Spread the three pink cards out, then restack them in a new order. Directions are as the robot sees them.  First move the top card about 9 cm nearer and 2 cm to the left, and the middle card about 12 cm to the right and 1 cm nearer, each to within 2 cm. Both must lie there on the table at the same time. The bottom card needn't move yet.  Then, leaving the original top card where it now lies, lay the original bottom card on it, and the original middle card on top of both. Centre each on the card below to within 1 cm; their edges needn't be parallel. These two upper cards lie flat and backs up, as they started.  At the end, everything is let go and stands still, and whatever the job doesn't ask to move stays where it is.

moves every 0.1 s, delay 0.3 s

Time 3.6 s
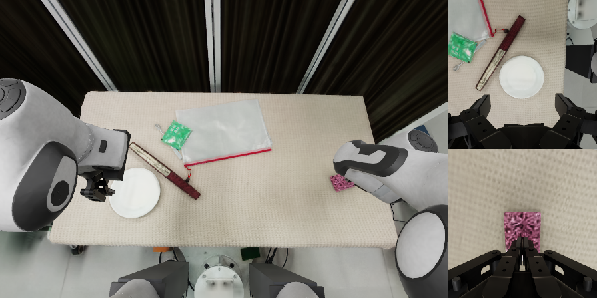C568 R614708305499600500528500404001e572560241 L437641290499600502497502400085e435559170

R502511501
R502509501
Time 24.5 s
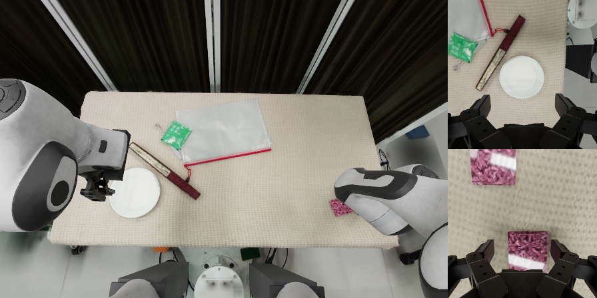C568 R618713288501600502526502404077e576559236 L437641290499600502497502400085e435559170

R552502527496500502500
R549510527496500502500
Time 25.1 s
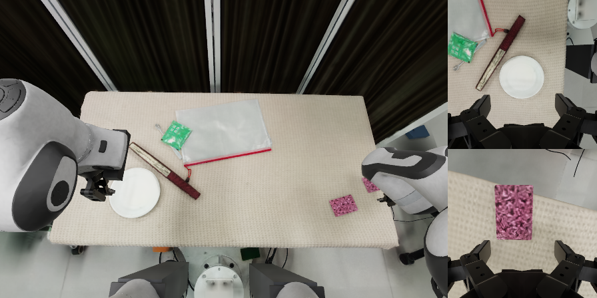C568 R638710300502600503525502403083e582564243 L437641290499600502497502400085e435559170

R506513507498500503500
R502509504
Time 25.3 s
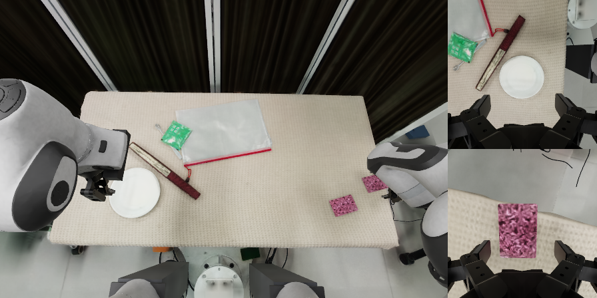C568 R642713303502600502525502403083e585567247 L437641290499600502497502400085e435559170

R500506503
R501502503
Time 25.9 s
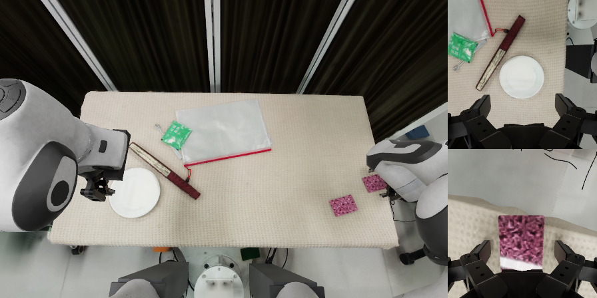C568 R644718304501600501525501403083e587570250 L437641290499600502497502400085e435559170

R501497501
hold
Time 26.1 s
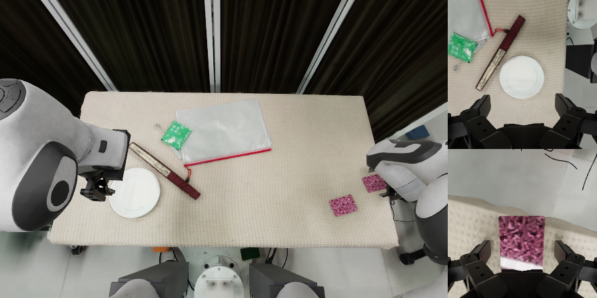C568 R644718304501600501525501403083e588571251 L437641290499600502497502400085e435559170

hold
hold
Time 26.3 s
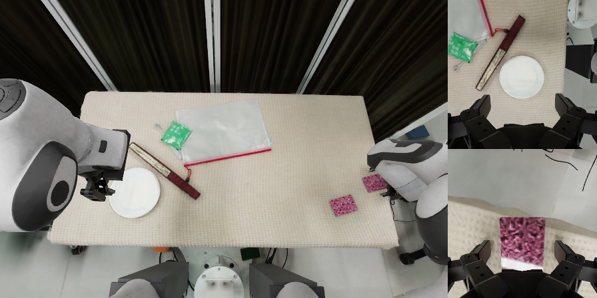C568 R644718305500600501525501403083e588571251 L437641290499600502497502400085e435559170

hold
hold
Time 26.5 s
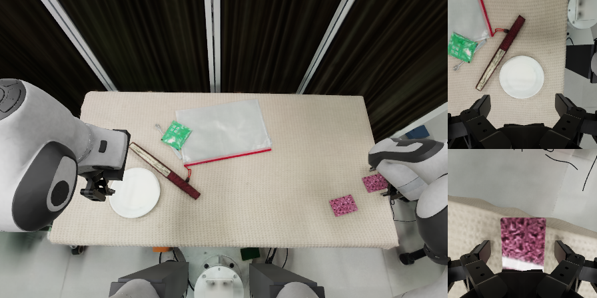C568 R644718305500600501525501403083e588571250 L437641290499600502497502400085e435559170

hold
R500500500500500499489
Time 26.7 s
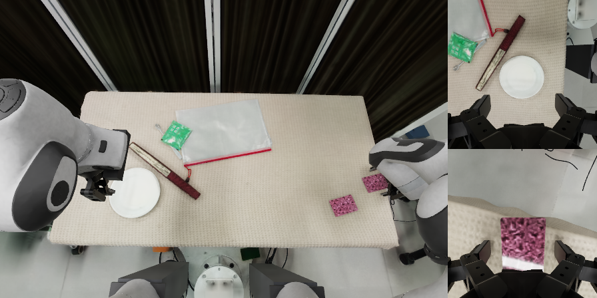C568 R644718305499600500525501403083e588571250 L437641290499600502497502400085e435559170

R500500500500500499489
R500500500500500499483
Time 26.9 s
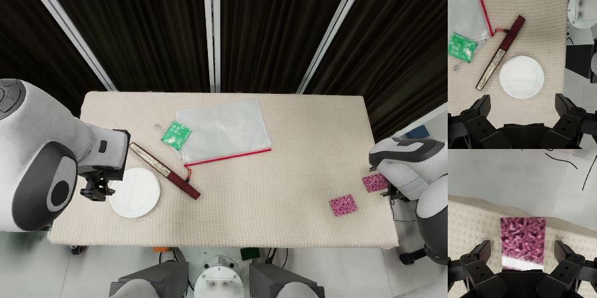C568 R644718304499600500525501403083e588571250 L437641290499600502497502400085e435559170

R500500500500500499491
R500500500500500499486
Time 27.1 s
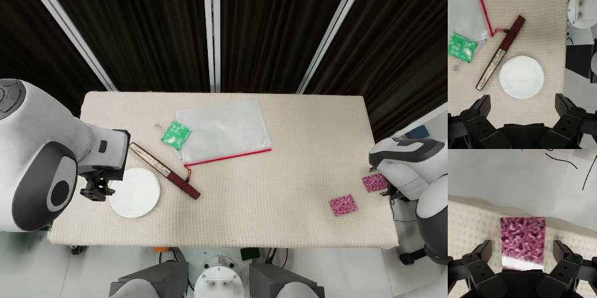C568 R644718304499600500525500403072e588571250 L437641290499600502497502400085e435559170

R500500500500500499494
R499500501500500499489
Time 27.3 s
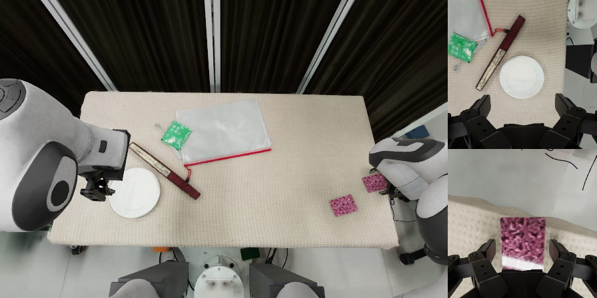C568 R644718304499600500525500403062e588570250 L437641290499600502497502400085e435559170

R498500501500499499494
R498498501500499499494
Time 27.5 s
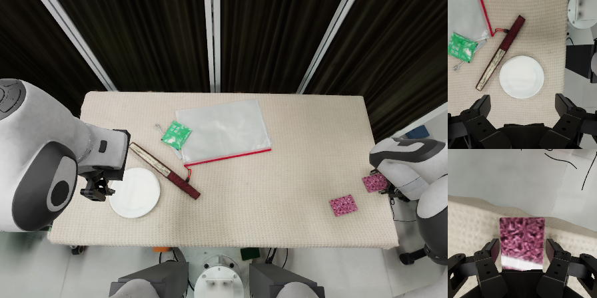C568 R645717304499600500524500403056e588570250 L437641290499600502497502400085e435559170

R498498502
R497490502
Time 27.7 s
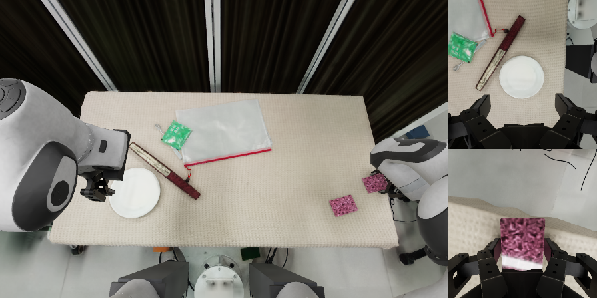C568 R645717304499600500524500403052e588570250 L437641290499600502497502400085e435559170

R498481501
R494477498
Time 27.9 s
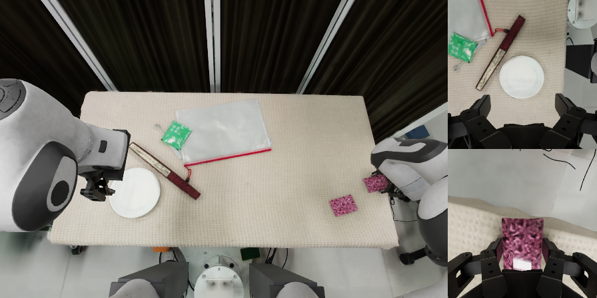C568 R644717304499600500525500403051e588570250 L437641290499600502497502400085e435559170

R489476493
R476478483
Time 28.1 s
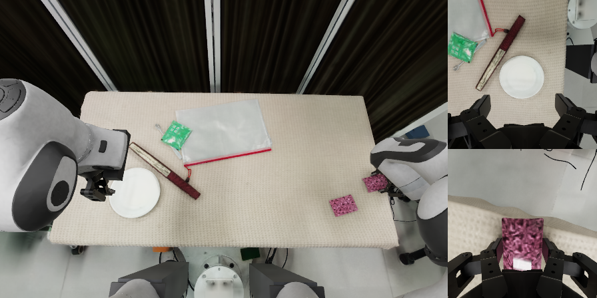C568 R644716304499600500525501403051e587570250 L437641290499600502497502400085e435559170

R464481474
R451486466
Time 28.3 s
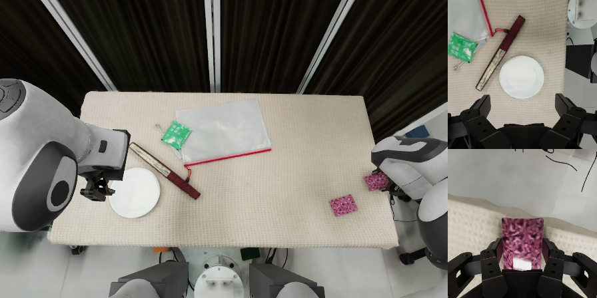C568 R644714305500600501526501403051e586568248 L437641290499600502497502400085e435559170

R444488461499501499500
R441491460
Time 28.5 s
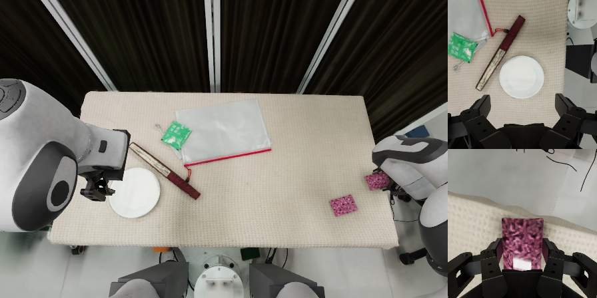C568 R640712303499600500527501404051e584566245 L437641290499600502497502400085e435559170

R440492459501500498500
R444494461
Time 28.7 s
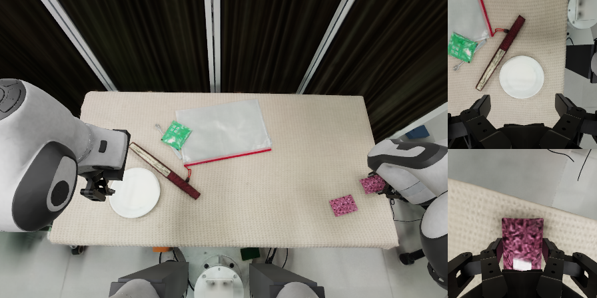C568 R632711298498600499527499404051e581563242 L437641290499600502497502400085e435559170

R448496464502501498500
R460497471502501498500
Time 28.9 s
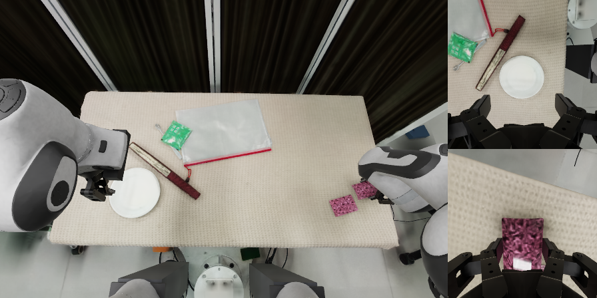C568 R626711294498600498528499404051e579561239 L437641290499600502497502400085e435559170

R469497478502501498500
R481500486503502497500
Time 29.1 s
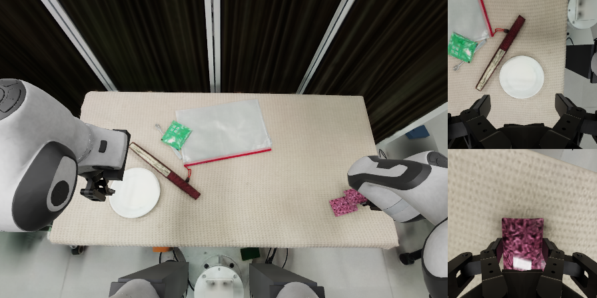C568 R618712289498600498529498404051e577559236 L437641290499600502497502400085e435559170

R489504492503502497500
R494503496502502498500
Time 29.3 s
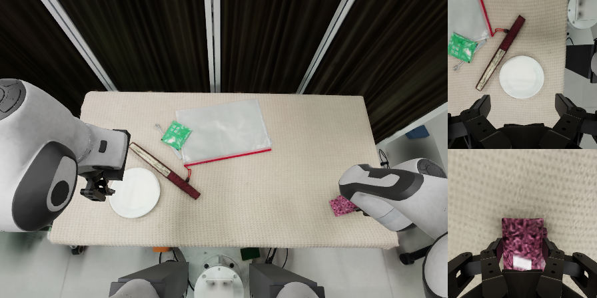C568 R613712285498600498529498404051e575557233 L437641290499600502497502400085e435559170

R495502498502502498500
R496501500502502498500
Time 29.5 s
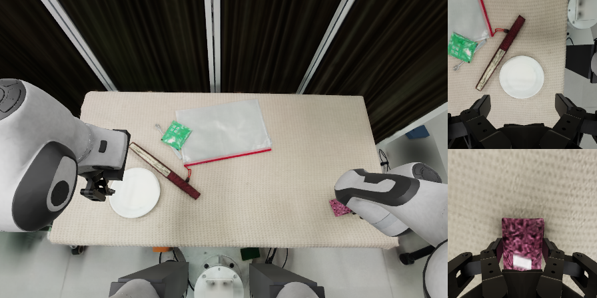C568 R612713284498600498529499404051e575557233 L437641290499600502497502400085e435559170

R496501500502502498500
R495501499502502498500
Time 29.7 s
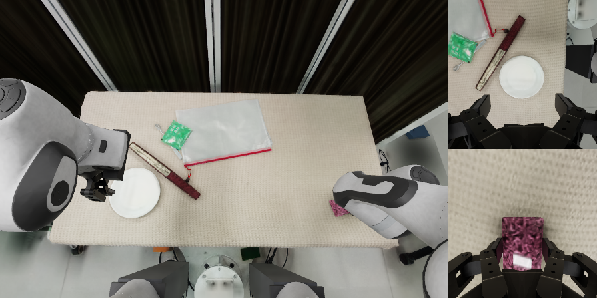C568 R612713283498600498529499404051e575557233 L437641290499600502497502400085e435559170

R495501499
R495501499
